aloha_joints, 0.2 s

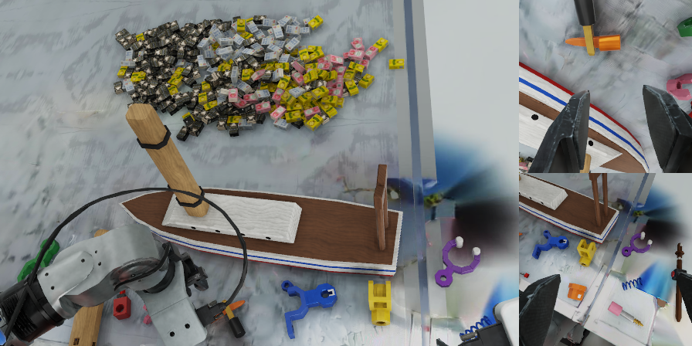R joints 21 -14 -51 -36 -1 41 79, 163 -277 210, 74 33 -58, 38 -93 -4, 82. L joints -32 32 -47 -5 60 -10 -83, 234 73 73, 14 -2 -99, -50 86 -9, 35. Camera 0 -198 717, 53 25 -81, 14 -97 -21
[-0.556, 0.560, -0.826, -0.081, 1.048, -0.173, -1.443, 0.43, 0.371, -0.244, -0.888, -0.633, -0.018, 0.710, 1.379, 1.00]

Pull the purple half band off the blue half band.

[-0.604, 0.467, -0.919, 0.016, 1.037, -0.067, -1.435, 0.44, 0.371, -0.244, -0.888, -0.633, -0.018, 0.710, 1.379, 1.00]
